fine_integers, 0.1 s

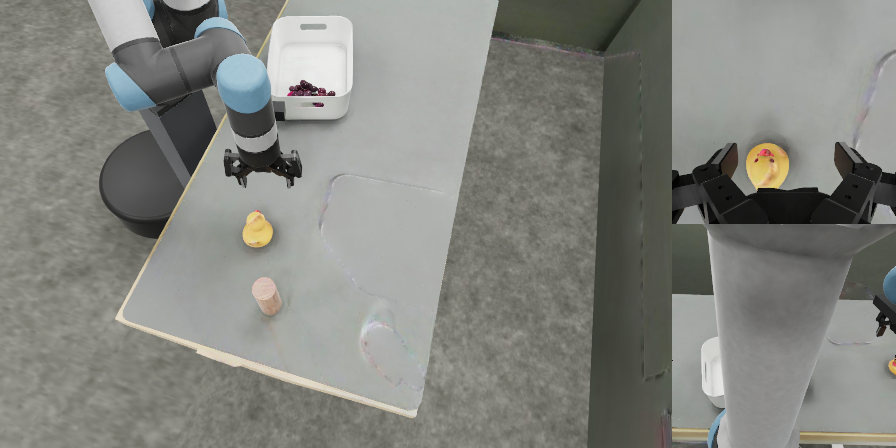R 484 -64 115, -2 -1 -100, 75 66 -2, 85. Camera 919 -331 885, -31 34 -89, 74 67 0
48427,-6363,11499,-12869,-28532,264,8472

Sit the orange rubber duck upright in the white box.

50251,-12307,11057,-12734,-28669,94,8457
